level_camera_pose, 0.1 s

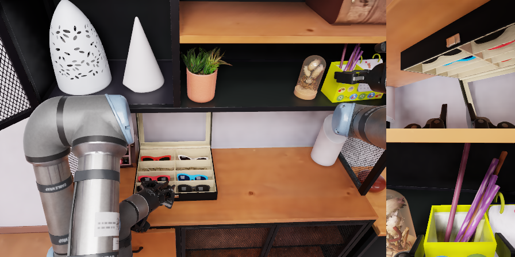R 471 393 724, -17 41 90, 98 0 18, 83. L -71 790 606, 48 42 77, -82 -10 56, 26. Camera 947, 1 65 76, 100 -2 0
R618598431483541590598500518083 L482697402548542577418490556026

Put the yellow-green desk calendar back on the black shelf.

R619598425483541590598500518082
